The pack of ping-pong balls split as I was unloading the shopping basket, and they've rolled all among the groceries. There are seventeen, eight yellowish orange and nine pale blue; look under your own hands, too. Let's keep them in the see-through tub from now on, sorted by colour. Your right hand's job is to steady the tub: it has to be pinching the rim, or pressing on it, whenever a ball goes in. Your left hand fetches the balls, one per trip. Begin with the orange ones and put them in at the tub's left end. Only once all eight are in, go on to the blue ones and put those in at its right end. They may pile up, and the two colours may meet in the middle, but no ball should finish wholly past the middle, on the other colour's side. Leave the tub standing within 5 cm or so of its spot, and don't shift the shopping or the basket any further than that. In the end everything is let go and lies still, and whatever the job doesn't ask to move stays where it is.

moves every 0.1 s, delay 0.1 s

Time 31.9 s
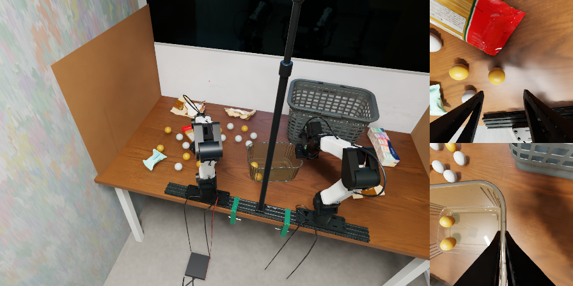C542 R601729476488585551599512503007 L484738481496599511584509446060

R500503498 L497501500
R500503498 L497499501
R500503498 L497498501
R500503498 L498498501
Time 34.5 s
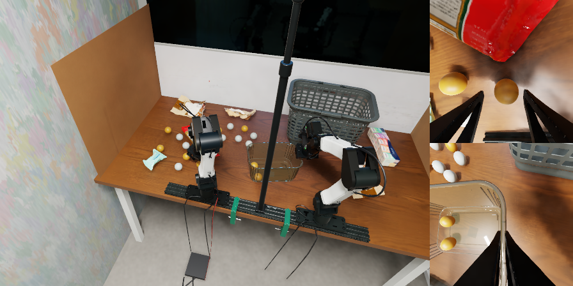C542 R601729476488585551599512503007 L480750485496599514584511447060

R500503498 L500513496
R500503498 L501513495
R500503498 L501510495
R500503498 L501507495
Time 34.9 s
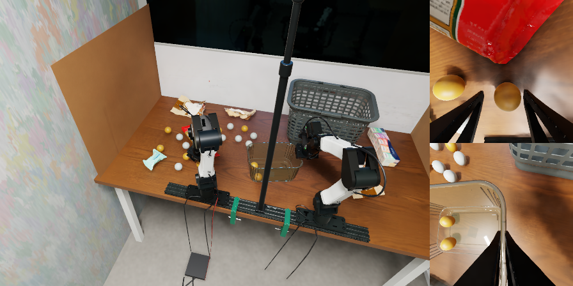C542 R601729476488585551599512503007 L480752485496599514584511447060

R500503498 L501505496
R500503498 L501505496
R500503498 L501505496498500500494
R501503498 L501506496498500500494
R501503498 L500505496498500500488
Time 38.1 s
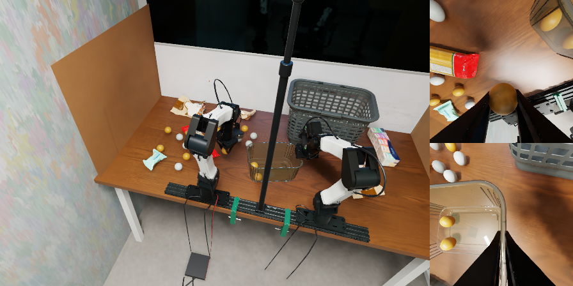C542 R601729476488585551599512503007 L514724480498600506564506424034

R500503498 L527485503501505500500
R501503498 L532484501500507500500
R501503498 L541483501501509500500
R500503498 L542483501501509500500
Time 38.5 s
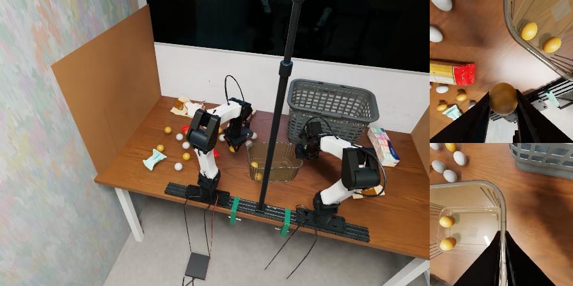C542 R601729476488585551599512503007 L524720479498600504556505417034

R500503498 L542485500500509500500
R500503498 L542487500500509500500
R500503498 L543493499500509499500
R500503498 L543498498500509499500
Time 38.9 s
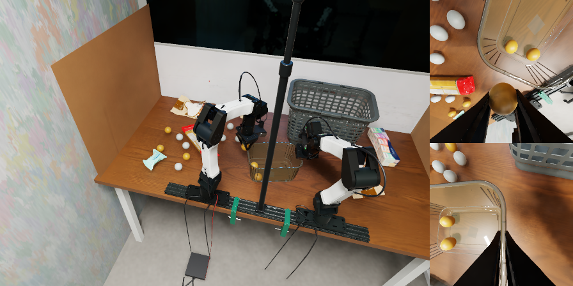C542 R601729476488585551599512503007 L537717478497600503544504410034

R500503498 L540507497499510499500
R501503498 L539514498499510499500
R501503498 L533522499499510499500
R500503498 L528527499499511499500
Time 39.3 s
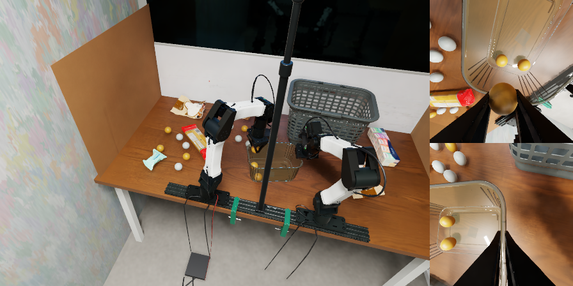C542 R601729476488585551599512503007 L549721477496600502534503406034

R500503498 L522531498498510499500
R500503498 L515537495497510501500
R500503498 L510540493497508502500
R500503498 L509539493497507502500
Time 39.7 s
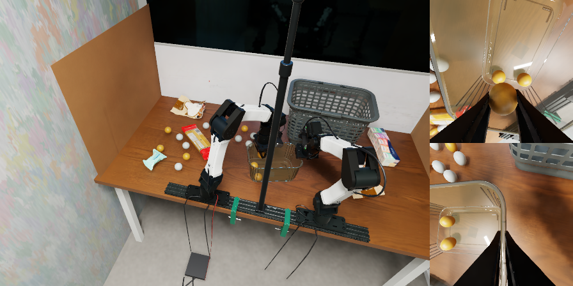C542 R601729476488585551599512503007 L556730478499600502526503404034

R500503498 L505526494498505501500
R500503498 L504523494498503501500
R500503498 L505521495
R501503498 L504519495
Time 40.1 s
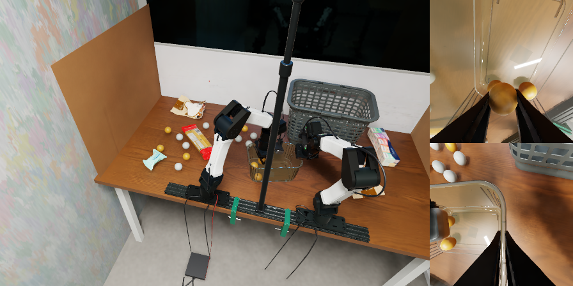C542 R601729476488585551599512503007 L559741478499600501522502402034

R501503498 L502519494
R500503498 L502516496
R500503498 L502515496
R500503498 L501512495
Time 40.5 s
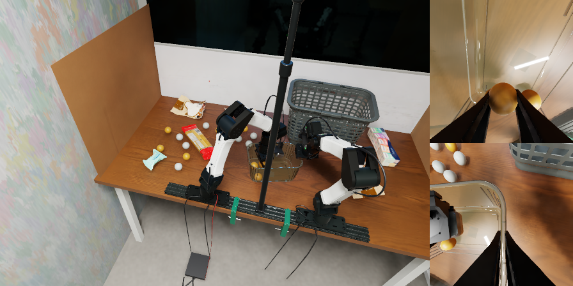C542 R601729476488585551599512503007 L560746478498600501521501402034

R500503498 L501511495
R500503498 L502511495
R500503498 L501512496
R501503498 L501512496
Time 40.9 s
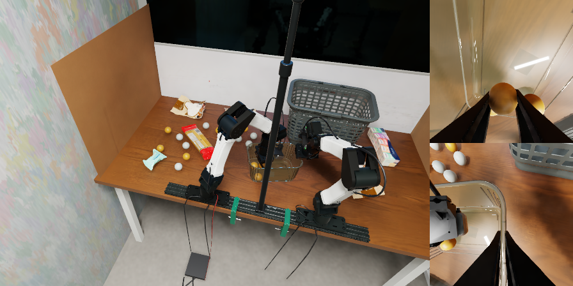C542 R601729476488585551599512503007 L560749477498600501521501402034

R501503498 L500509496
R500503498 L500506496
R500503498 L501504496
R500503498 L501504496
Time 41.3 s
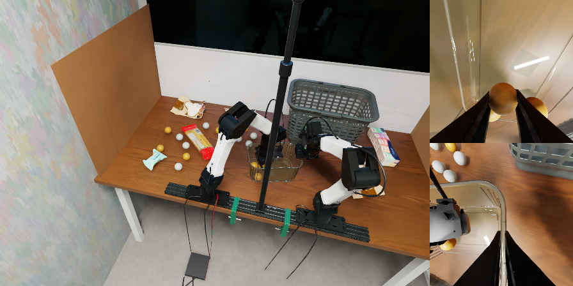C542 R601729476488585551599512503007 L560751477498600501521501402034

R500503498 L501504496499501501514
R500503498 L500504496499500501514
R500503498 L500503498500500500508
R501503498
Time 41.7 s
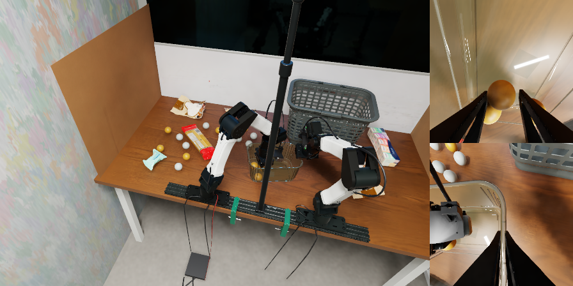C542 R601729476488585551599512503007 L560752477497600500520501402047

R501503498
R500503498
R500503498
R500503498
R500503498
R500503498
R500503498
R501503498
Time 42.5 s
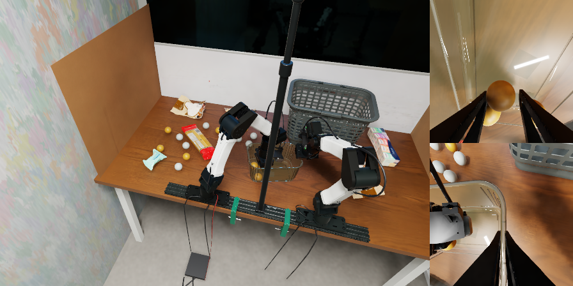C542 R601729476488585551599512503007 L560752476497600500520501402047

R501503498
R500503498
R500503498
R500503498 L500481500
R500503498 L500463500
R500503498 L498441504
R500503498 L501424511504500494500
R500503498 L494419514505498493513
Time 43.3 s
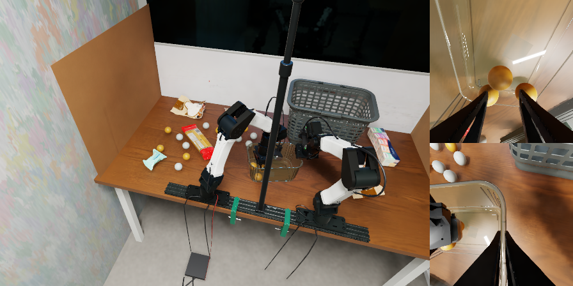C542 R601729476488585551599512503007 L556743474492600496520498402047

R501503498 L486423516505496493513
R501503498 L476443517506492494507
R500503498 L471459517506490495500
R500503498 L465469515505489497500
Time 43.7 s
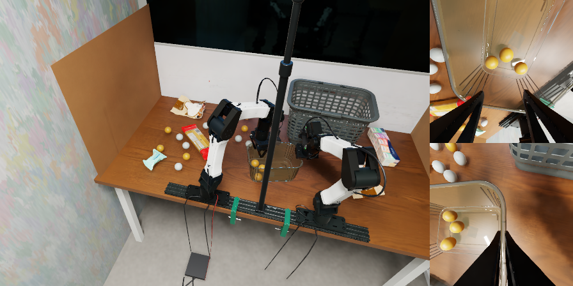C542 R601729476488585551599512503007 L551723477496600499527500404059

R500503498 L472479511504492498500
R500503498 L469489510504490499500
R500503498 L461496508503488500500
R500503498 L458498509503487500500
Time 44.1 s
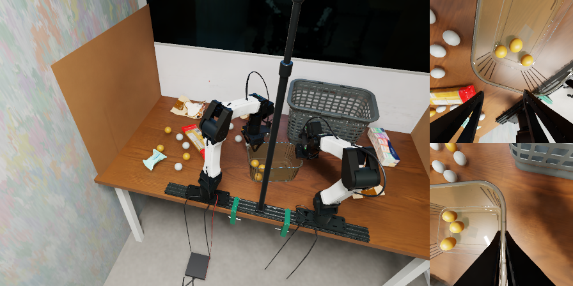C542 R601729476488585551599512503007 L541718480498600500538501407059

R501503498 L458499511505486500500
R501503498 L458501512505486500500
R500503498 L468501509504490501500
R500503498 L468501509504491501500
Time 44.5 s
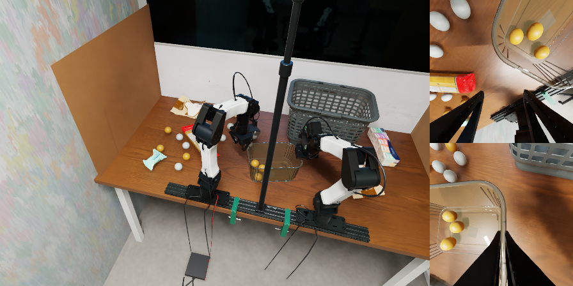C542 R601729476488585551599512503007 L529719482498600502552502415059

R500503498 L466502509504490500500
R500503498 L458503510504488500500
R500503498 L457502510505488500500
R500503498 L457502509505488501500
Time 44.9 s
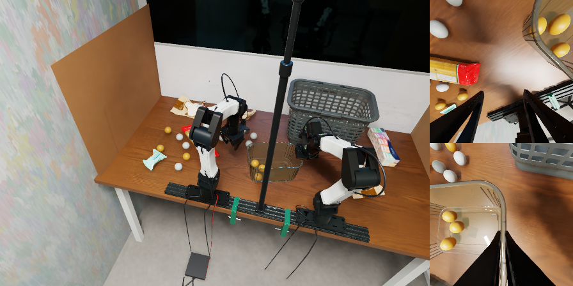C542 R601729476488585551599512503007 L518722485498600503565504424059

R500503498 L457502509504489501500
R501503498 L456502509504489502500
R501503498 L456502509504489502500
R500503498 L456502508504489502500
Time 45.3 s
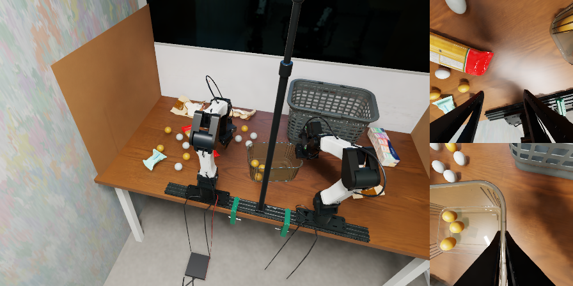C542 R601729476488585551599512503007 L504724488498600506577505436059

R500503498 L456501508504489502500
R500503498 L456502507503490502500
R500503498 L456502507503490502500
R500503498 L457505507502490501500
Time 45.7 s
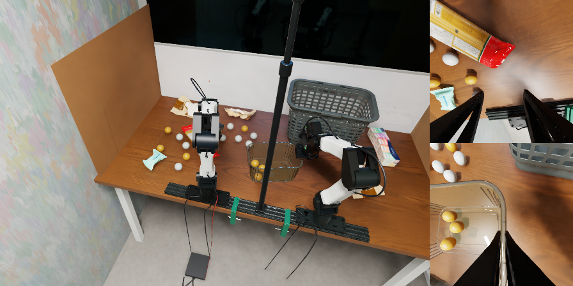C542 R601729476488585551599512503007 L491725491496600509586507450059

R500503498 L458509506502490501500
R501503498 L460515505500492501500
R501503498 L464517503499494501500
R500503498 L476513501
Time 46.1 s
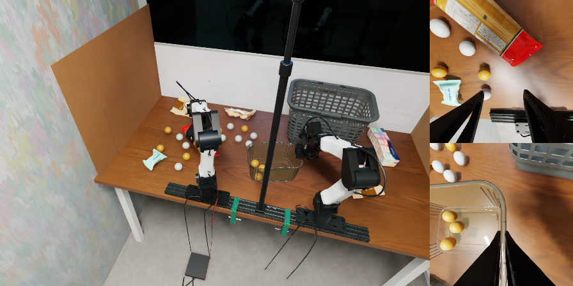C542 R601729476488585551599512503007 L477728494494599512592510463059

R500503498 L481513500
R500503498 L482513501499501500500
R500503498 L484512500
R500503498 L487512499499501500500
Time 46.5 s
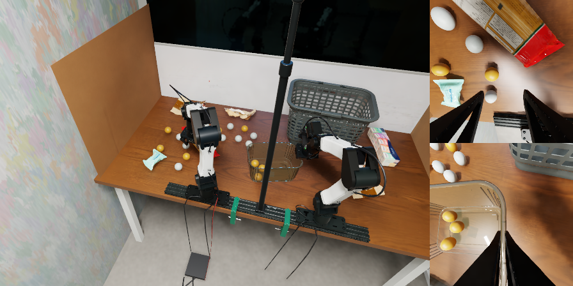C542 R601729476488585551599512503007 L471732496493599511593510466059

R500503498 L489510500
R500503498 L490510499
R501503498 L492508498
R501503498 L493508498
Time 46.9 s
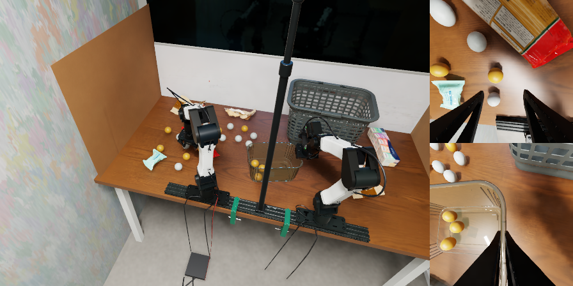C542 R601729476488585551599512503007 L468736496493599511594511466059

R500503498 L493508499
R500503498 L493509499
R500503498 L493509499
R500503498 L495506498
